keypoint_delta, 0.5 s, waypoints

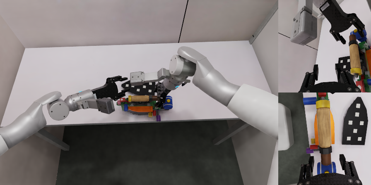R 65 721 358, -26 96 7, -1 -7 100, 58. L -62 642 376, 82 27 50, 16 73 -66, 39. Camera 867, -1 88 47, 100 1 0

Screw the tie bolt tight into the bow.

R501524435497497636498407611 L500500500501503497500496503
